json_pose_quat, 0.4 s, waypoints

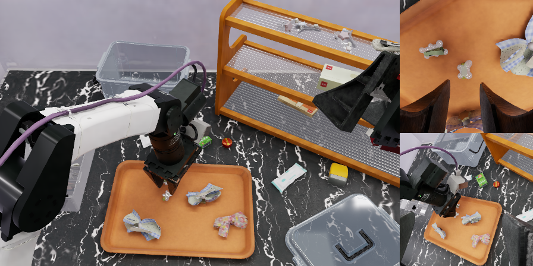R 262 -205 362, 88 43 -21, 28 -82 -49, 92. L 329 66 43, 14 -9 -99, -54 -84 1, 30. Camera -115 -3 734, 65 0 -76, 1 -100 0
{"right": {"position": [0.262, -0.205, 0.362], "rotation": [0.295, -0.779, 0.030, -0.553], "gripper": 0.092}, "left": {"position": [0.329, 0.066, 0.043], "rotation": [0.027, 0.957, -0.277, 0.079], "gripper": 0.030}}

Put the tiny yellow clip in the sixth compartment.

{"right": {"position": [0.261, -0.205, 0.362]}, "left": {"position": [0.328, 0.068, 0.014], "rotation": [0.022, 0.959, -0.271, 0.080], "gripper": 0.031}}
